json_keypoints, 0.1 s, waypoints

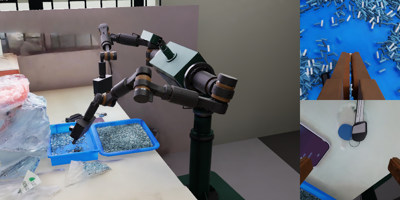R 493 -360 104, 1 0 -100, -78 -62 0, 72. L 744 -1 40, 42 -28 -87, -61 -80 -4, 1. Base. Head 0 62. Camera 983 1604 840, -35 -87 -34, -93 38 0
{"right": {"points": [492.1, -360.5, 224.0, 528.8, -331.8, 104.2, 456.8, -389.1, 103.8]}, "left": {"points": [693.8, 32.4, 144.4, 737.5, -9.1, 40.1, 750.2, 7.6, 40.9]}, "base": [0.0, 0.0, 0.000], "head": [0.001, 1.081]}

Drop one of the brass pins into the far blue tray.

{"right": {"points": [492.6, -360.7, 223.3, 529.5, -332.2, 103.5, 457.6, -389.6, 103.0]}, "left": {"points": [695.0, 32.3, 145.2, 738.9, -8.7, 40.8, 751.0, 7.2, 41.6]}, "base": [-0.1, 0.0, 0.000], "head": [0.000, 1.076]}
